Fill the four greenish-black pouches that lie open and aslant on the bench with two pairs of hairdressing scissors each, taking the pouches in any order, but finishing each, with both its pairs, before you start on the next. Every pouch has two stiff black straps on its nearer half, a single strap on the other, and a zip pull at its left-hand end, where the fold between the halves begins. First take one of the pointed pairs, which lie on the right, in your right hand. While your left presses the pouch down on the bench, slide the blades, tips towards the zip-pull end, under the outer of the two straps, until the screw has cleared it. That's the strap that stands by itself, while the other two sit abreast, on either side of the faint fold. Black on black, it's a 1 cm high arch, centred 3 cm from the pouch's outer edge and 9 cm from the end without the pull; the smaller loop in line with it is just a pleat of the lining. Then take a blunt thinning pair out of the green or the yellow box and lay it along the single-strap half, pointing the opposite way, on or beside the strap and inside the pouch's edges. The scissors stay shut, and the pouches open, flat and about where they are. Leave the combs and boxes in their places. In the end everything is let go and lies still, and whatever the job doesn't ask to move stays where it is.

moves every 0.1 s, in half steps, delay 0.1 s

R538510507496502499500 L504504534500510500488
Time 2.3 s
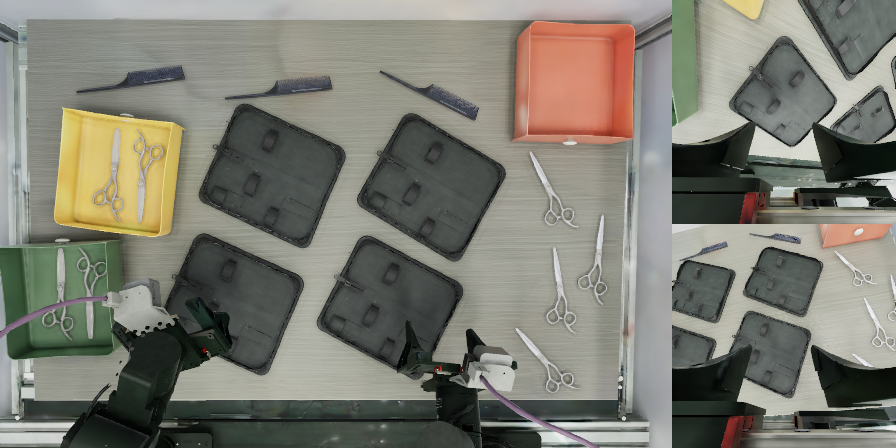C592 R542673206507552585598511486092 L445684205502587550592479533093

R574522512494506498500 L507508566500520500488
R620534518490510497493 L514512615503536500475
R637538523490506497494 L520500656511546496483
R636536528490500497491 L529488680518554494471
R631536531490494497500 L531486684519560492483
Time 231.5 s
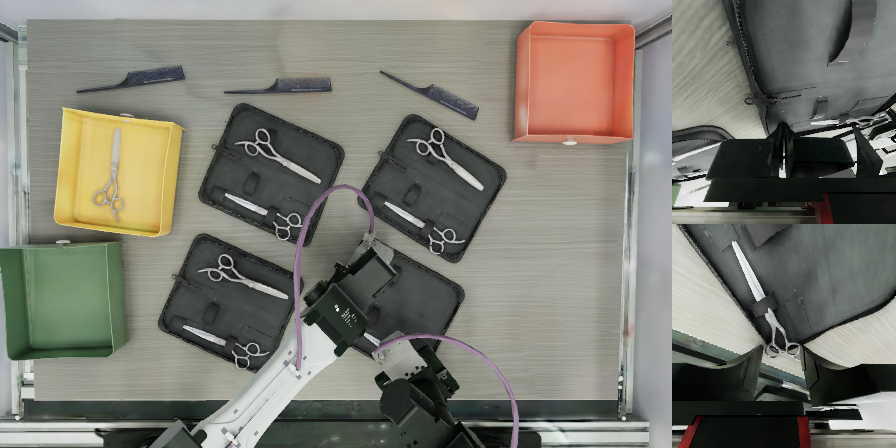C592 R538705178491595529582491556056 L504708202519598490587478455000

R462494523508502509500 L501522496
R456492527510502510500 L501522496
R454492530510502510500 L501522496
R449490533510500513500 L501522496
R449488533512500514500 L501522496
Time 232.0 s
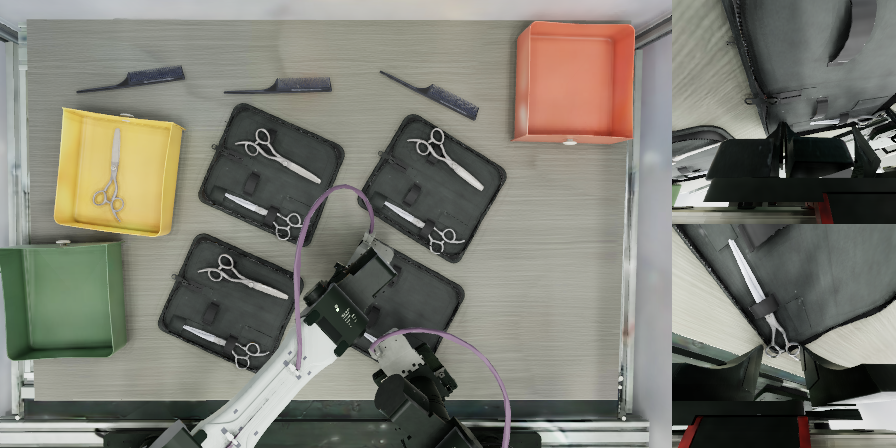C592 R538705179495596527582489556056 L504708203519598491587478455000

R446486537513498515500 L501522496
R451490533512494514500 L501522496
R454492533510492513500 L501522496
R455492531510492513500 L501522496
R454490533510490513500 L501522496
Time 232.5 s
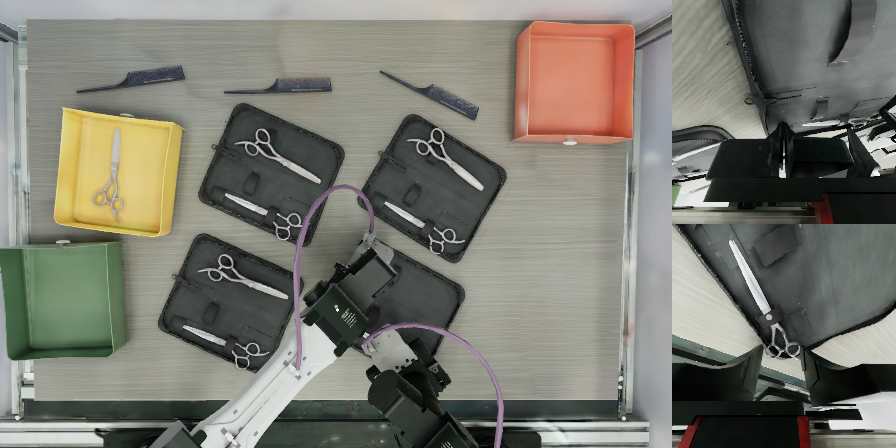C592 R534705181492596527582490557056 L504708203520598491587478455000

R454490535510486513500 L501522496
R452490539510484513500 L501522496
R454488535510486513500 L501522496
R459490529510488513500 L501522496
R465490526511492511500 L501522496
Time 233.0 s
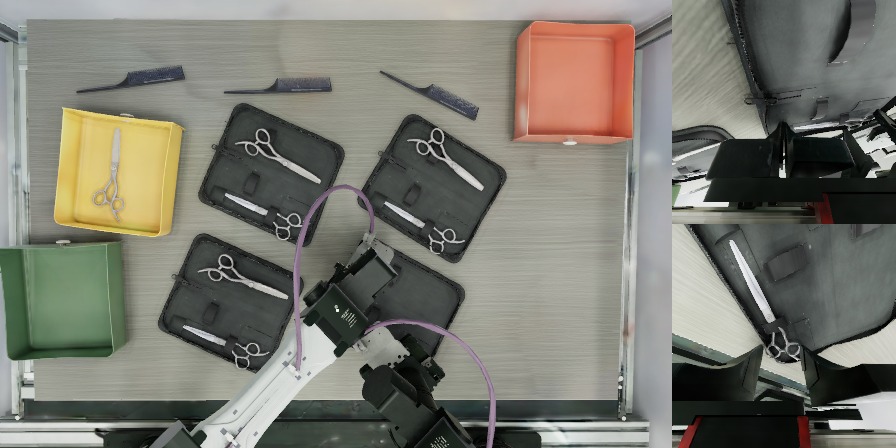C592 R532704183490596527578491562056 L505708203520598491587478455000

R466490524510494513500 L501522496
R467490525510496513500 L501522496
R467490525510496513500 L501522496
R467492525510496513500 L501522496
R467490525511498511500 L501522496
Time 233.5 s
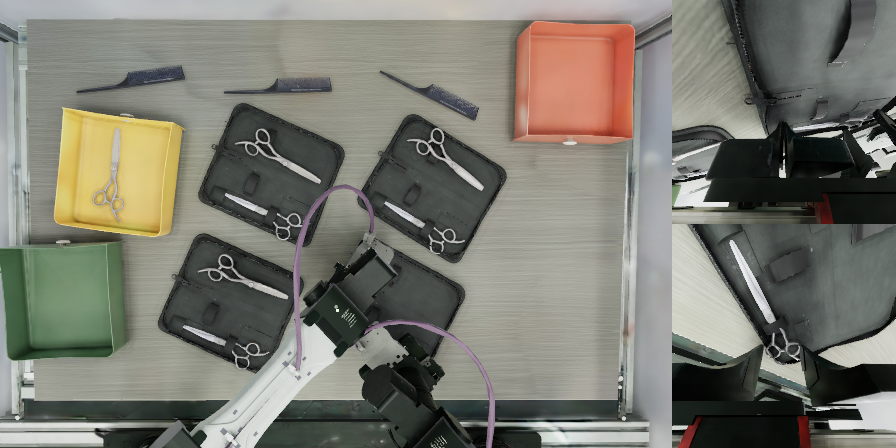C592 R532704183490596527577491563056 L505708203520598491587478455000

R470490525510498510500 L501522496
R473490522510500510500 L501522496
R478490521508502509500 L501522496
R477490520510502510500 L501522496
R480490520508502509500 L501522496
R490492510507502511524 L501522496
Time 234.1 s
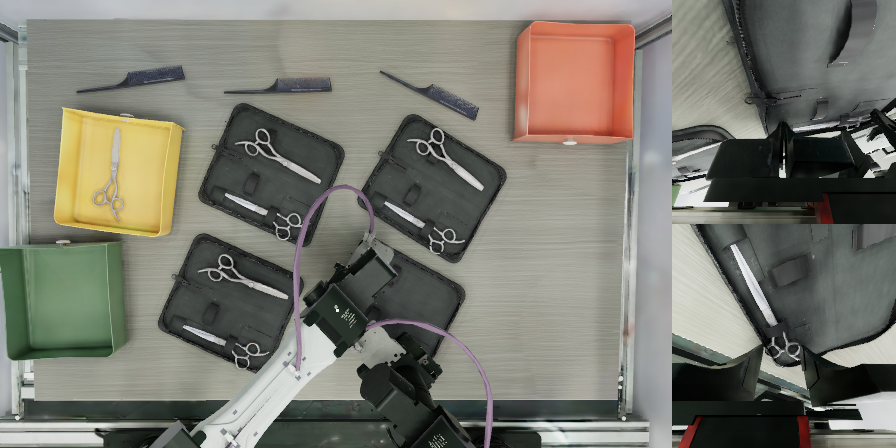C592 R531705183489596527576491564056 L504708203520598491587478455000

R500494500507502511524 L501522496
R507496495505502507519 L499522494
R537514466493502492500 L499522494
R552514449484502482500 L499522494
R560504443480502477500 L499522494
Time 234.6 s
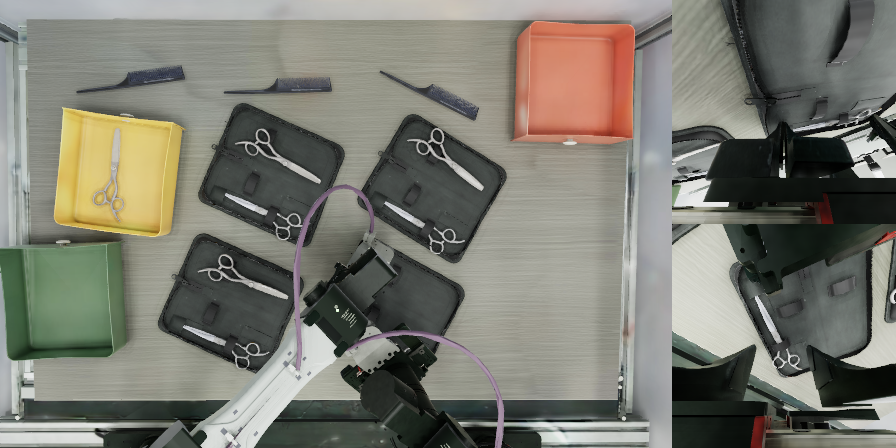C592 R522699191475589539577494563079 L505708203520598491587478455000

R566478445478504476500 L497502498
R569456447480504477500 L493484499
R617458464479514481505 L493456499
R667472475480524484505 L492428501
R714490487477534484507 L493378502
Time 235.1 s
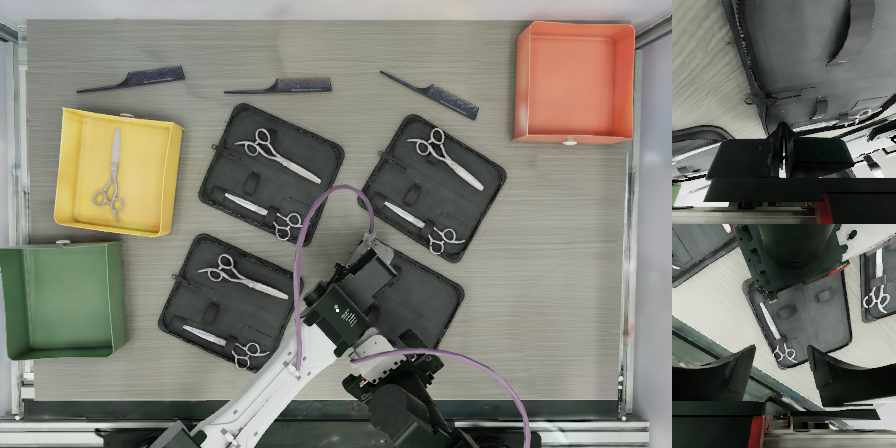C592 R528684195472585545581496559083 L504706203519598490587479456000

R716500484474532487500 L495336503
R697512472471524492506 L457332520504496501514
R676514467470518499500 L414348532509490502506
R637510465471512505505 L359400550513484505507
R601510465473506509500 L330426575522478502500
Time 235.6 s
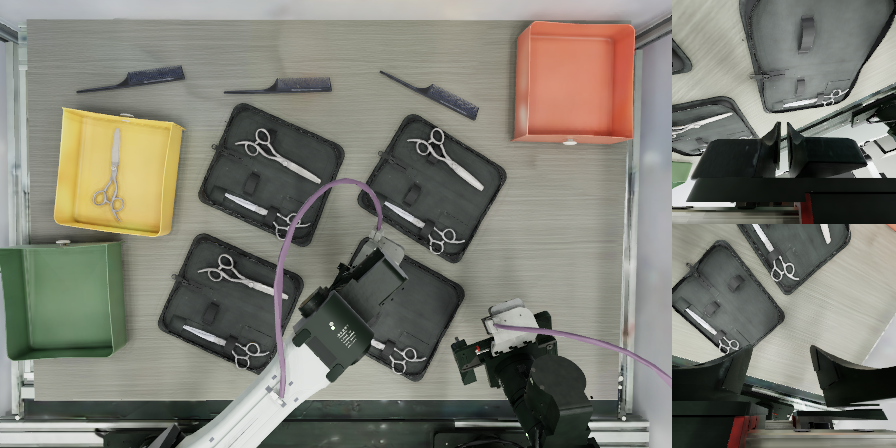C592 R568674207488581557595493530090 L502686207522597494588478457004

R544528450470496509500 L316446595530476501506
R504546437466490511500 L329458608536478496500
R481554427464490510500 L346464613542482495507
R480554426464494510500 L351468612544484496500
R481552427464496510500 L351466612545484497507
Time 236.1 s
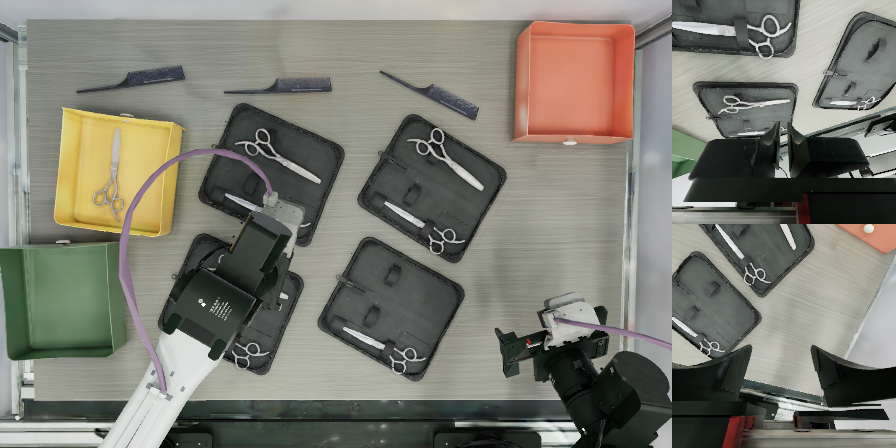C592 R576671210487580559595492531091 L469684223519598511595484472013

R483552428464498510500 L349462615545484497500
R484552429465500508500 L346460616546484500506
R487548436468500508500 L344458614547486501500
R490540444472500506500 L344460612546486503507
R494524459480502502500 L344458609546486506505
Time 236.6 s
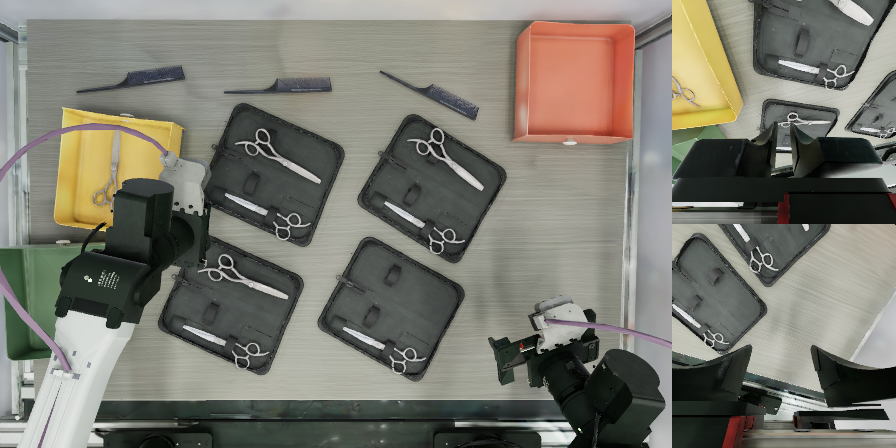C592 R574676204484585551594498533091 L441685242517593532598488483021

R496512476489502501500 L343454610546486506507
R498508486492502501500 L344458612545486507500
R502504494 L344464614544488509507
L345472620544488509500
L377512605538492507500
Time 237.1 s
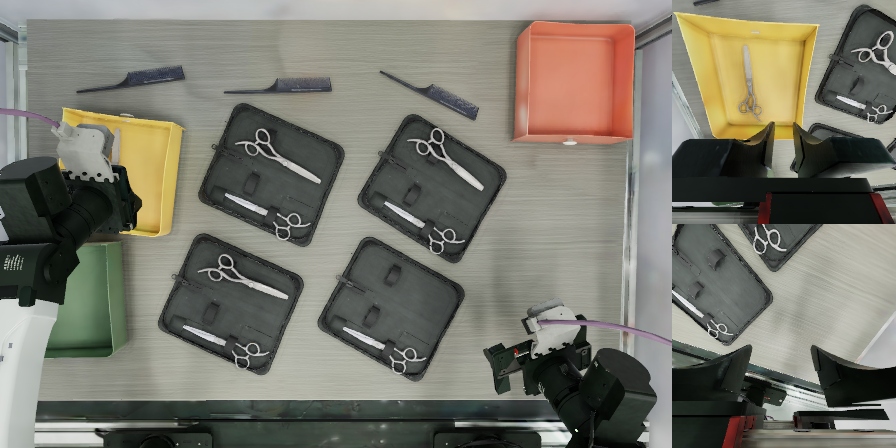C592 R573678200483587545594502533091 L412685259507586551600495495032

R502498504 L405548586533496506500
R502498504 L446560559526500505500
R502496504 L473566537519504502500
R502496504 L487532530516504502500
R505496504 L488494531517504501500
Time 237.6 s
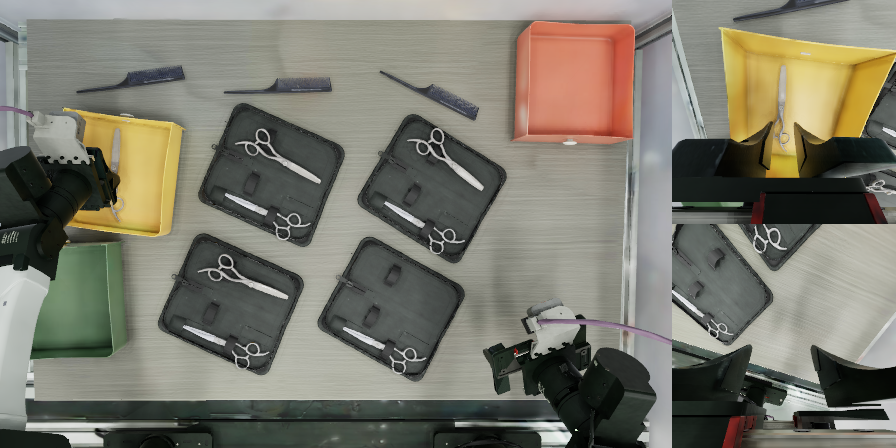C592 R573678200483588545594502533091 L401701266504582557600497498032

R505496504 L488472531517504501500
R502496504 L487468526514504501500
R502496504 L488472519512504501500
R502496504 L488474516509502502500
R502496504 L489476514509502502500
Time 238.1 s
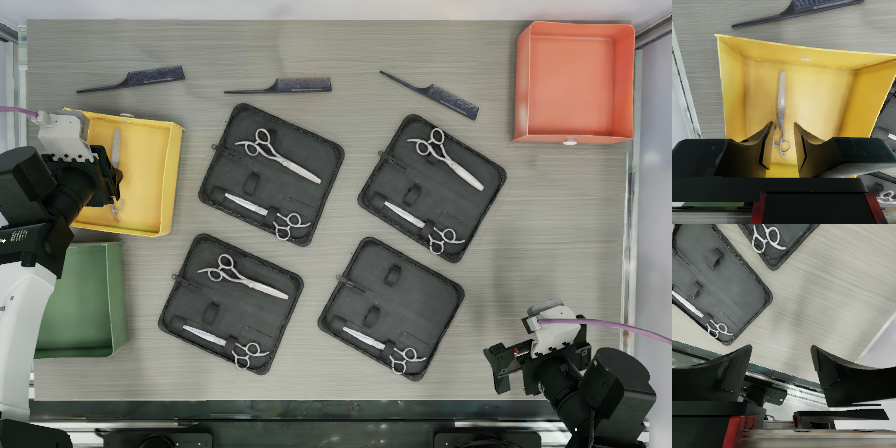C592 R574678200483588545595502532091 L401701269504579561600497497032

R499496504 L489478511507500501500
R499496504 L490478510507500501500
R502496504 L491480508
R502496504 L497480508
R502496504 L499482507
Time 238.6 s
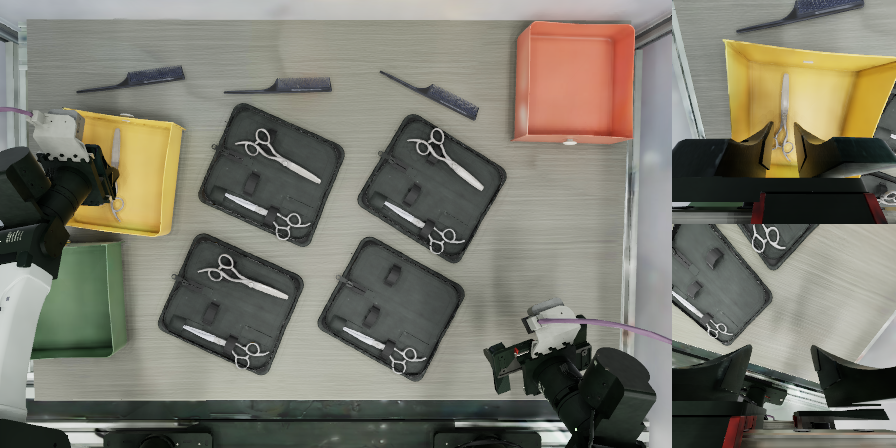C592 R574678200483588545595501532091 L400700269504578562600497497032

R499496504 L501482506
R499496504 L501484506
L500488503
L502490501
L502492501
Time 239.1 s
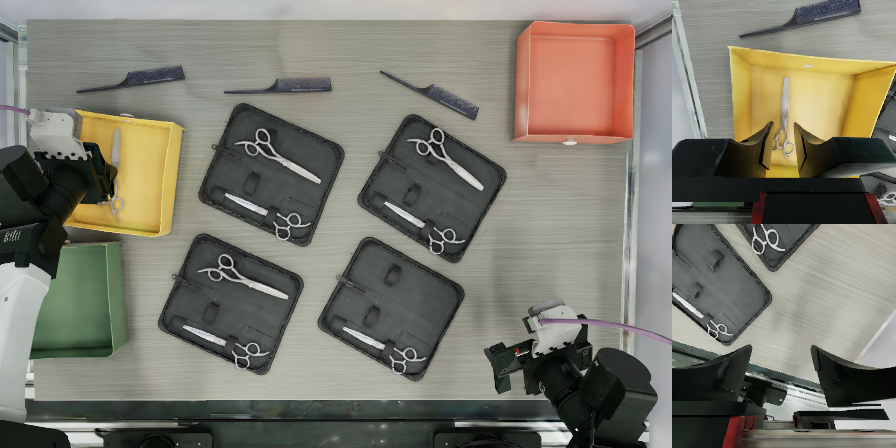C592 R574678201483587546595501532091 L400699270504577563600498496032

L503494500
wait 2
L501504498
L501504498
L501504498
L501504498
hold
L504524495497502500500
L506542492497504500500
L506552492
